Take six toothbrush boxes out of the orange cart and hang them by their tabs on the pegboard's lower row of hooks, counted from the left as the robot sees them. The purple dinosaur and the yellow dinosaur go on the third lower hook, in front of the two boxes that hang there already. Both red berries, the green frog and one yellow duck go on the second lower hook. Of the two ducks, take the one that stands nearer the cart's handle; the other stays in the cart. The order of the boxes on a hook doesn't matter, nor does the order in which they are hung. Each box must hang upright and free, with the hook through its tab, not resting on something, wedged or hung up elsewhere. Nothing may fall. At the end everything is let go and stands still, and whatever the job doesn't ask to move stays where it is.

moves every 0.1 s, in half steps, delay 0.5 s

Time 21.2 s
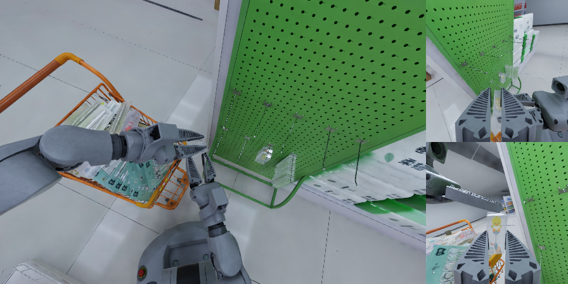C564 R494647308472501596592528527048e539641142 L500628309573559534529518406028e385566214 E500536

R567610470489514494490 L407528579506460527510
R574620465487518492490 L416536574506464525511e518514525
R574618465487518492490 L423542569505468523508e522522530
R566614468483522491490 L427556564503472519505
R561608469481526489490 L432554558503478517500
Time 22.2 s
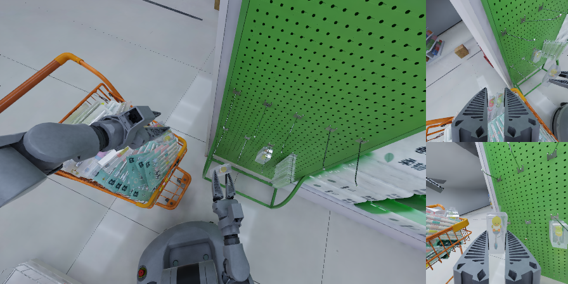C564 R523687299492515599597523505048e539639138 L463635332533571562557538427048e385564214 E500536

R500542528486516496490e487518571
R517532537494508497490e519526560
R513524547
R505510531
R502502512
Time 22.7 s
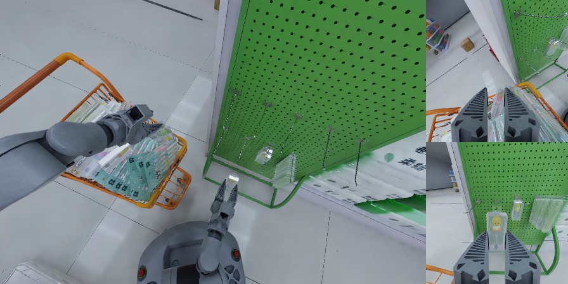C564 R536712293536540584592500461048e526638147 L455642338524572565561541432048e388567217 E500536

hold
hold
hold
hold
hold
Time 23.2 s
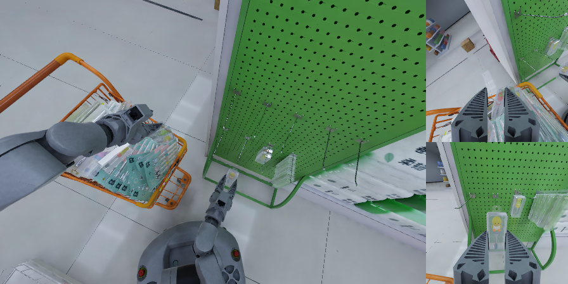C564 R539719300542543580589496455047e525642159 L455642338524572565561541432048e388567217 E500536

hold
R502502502 L499516504501506506489
R501504504 L499530508502510510489
R503502509 L503532509504514511481
R504502511e518510513 L504532511504514511488
R506504513e520510515 L504532513503512509486
R505500517 L506530515503510509492
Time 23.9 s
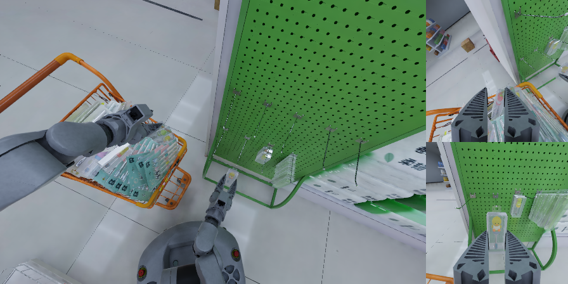C564 R539719300541543580590497456047e525642159 L455643339524572565560542432046e388567217 E500536

R503500517 L509528520501506504500
R504502515 L512528524
R506502513 L511526518500500500495
R506502513 L510522512500500500495
R504506511 L505512507500502500486
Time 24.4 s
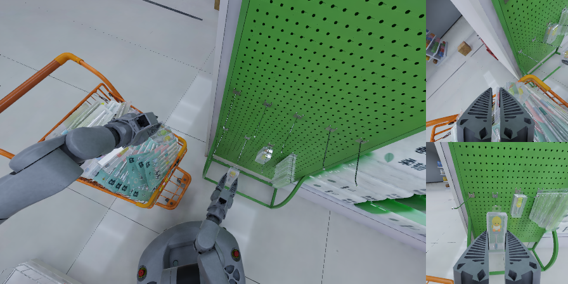C564 R540720303541543580590497456047e528643161 L455652342523572565548550428018e391568219 E500536

R505508509 L502506502498500500488
R506508513e511506518
R507508519e513506522
R504502515
R499498506
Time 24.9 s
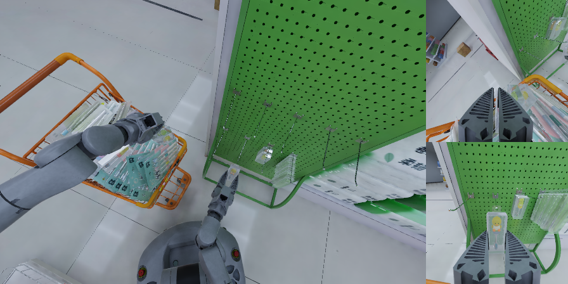C564 R541720306541543580590497456047e528644164 L457657346523572566546551427011e394570223 E500536

hold
R496500499
R496500499
R496500499
hold
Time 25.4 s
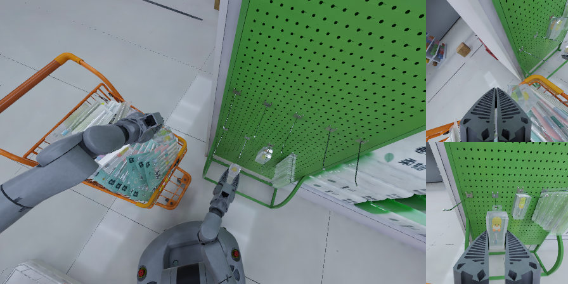C564 R543722309541543580590497456047e530645168 L457658347524572565545551427001e395571223 E500536

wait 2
R498502498
R498504498
R498506498
R498506498
R500502502
R499500504
R501500508
R502500510
R504500511
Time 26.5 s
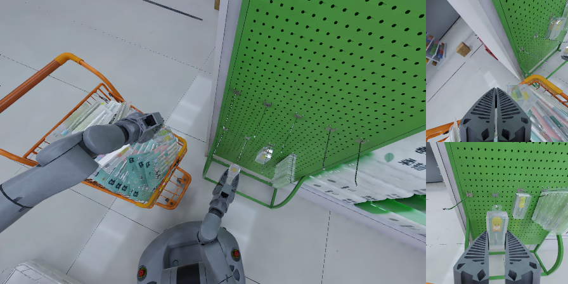C564 R543723309541543580590497456047e530645168 L457658346524572565546551427001e395570223 E500536

R507500509
R511508510
R512512512
R509508509
R505504505
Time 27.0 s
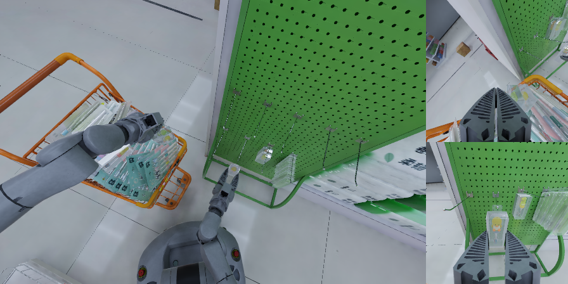C564 R542723310541542581590497456047e529645169 L457658346524572565546551427001e395570223 E500536

R506504501
R506504501
R506502501
R504502499
hold
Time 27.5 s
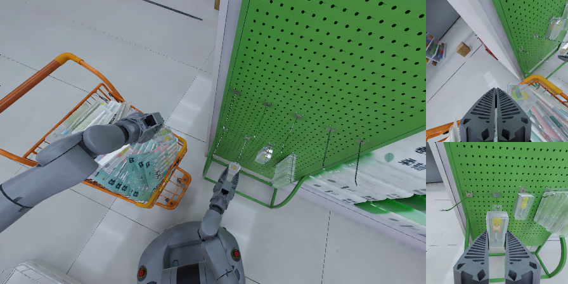C564 R543724312541542581590497456047e530645172 L457658346524572565546551427001e395570223 E500536

hold
hold
R499502496487500506490 L516484500
R497502493474498512490 L532466501
R495498493472498514490 L543448498
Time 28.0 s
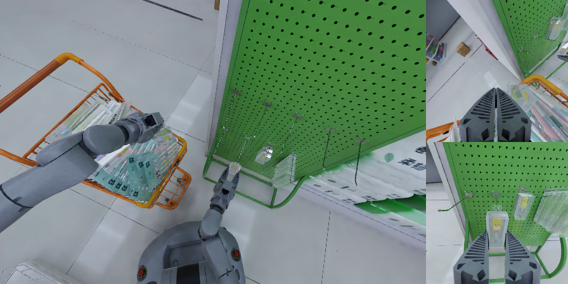C564 R544724312541542581590497456047e530645172 L457658346524572565546551427001e395570223 E500536

R495498493474498512490 L543438495
R503498509482498509490 L535420485
R510500524489500504490 L530402478
R514502539500500500490 L533402471503506496499
R519502547509500495490 L538412463501508494499
R522502552511500494490 L555432448496514485499
R522500552511500494490 L571446436493520479499e469502475
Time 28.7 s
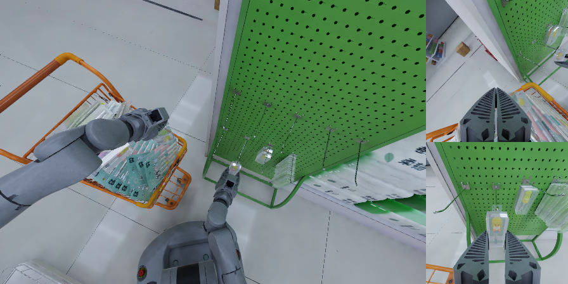C564 R544724311535561571590497457047e530645172 L463649345523573564546550427001e397566224 E500536

R522498552511500494490 L580466427490524472499e467520475
R524498552513500494490 L585488422488526470499
R524498554513500494490 L585506420487528466499
R524498554511500494490 L587514422487530464499
R522498554511500494490 L571520434488526470499
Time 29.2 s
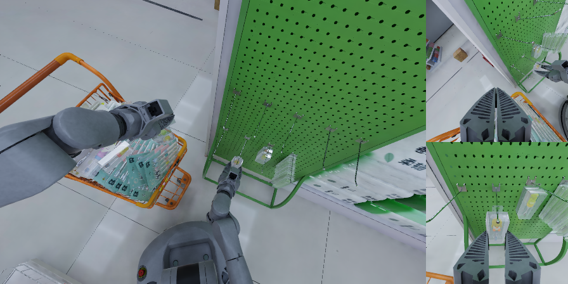C564 R547726321536560572590498457047e531645180 L474628334534572560545544422001e393559221 E500536

R522498554513500494490 L557518448491520476499
R516498541509500495520 L532508475496510485499
R512496528505500497520 L511500494501504494499
R506496515502500498518 L502494502
R503492509 L502494502
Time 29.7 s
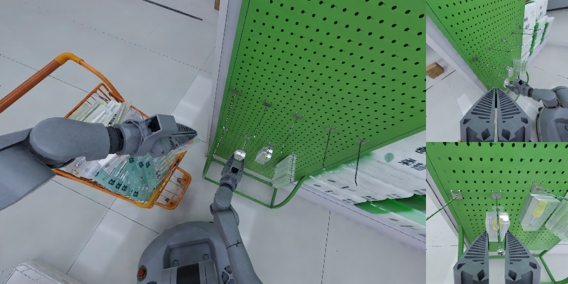C564 R553727333538551577590498457047e532643191 L495627314565564540534523409001e387566215 E500536

R494492489 L502496502
R486492470498500500500 L502496502
R471498437494498501500e510524421 L502496502
R458498417491498503500e511524405
R462502405490500502500
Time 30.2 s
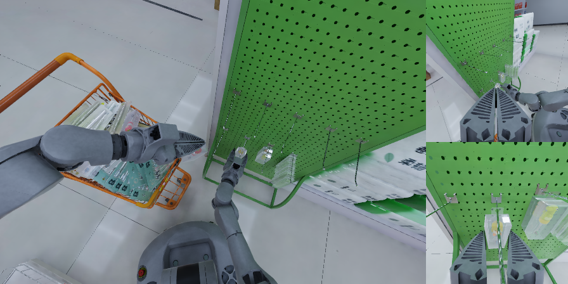C564 R556727340540546580590498457065e531641199 L500629309573560534529517406001e386570215 E500536

R462502405490500502500
R458500406491498505505
R457496408491498505500
R454472420499492506505
R448448431507484509500
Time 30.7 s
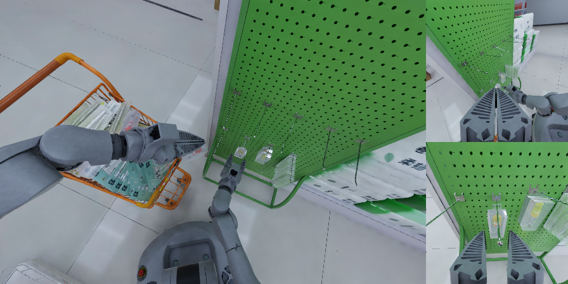C564 R551724328539549578590498456065e533645185 L500629309573559534529518406001e386571215 E500536

R447414447520474513505
R446390459528468516500
R447380464532466517506
R443380465532466517500
R438384466530468517500e551474433
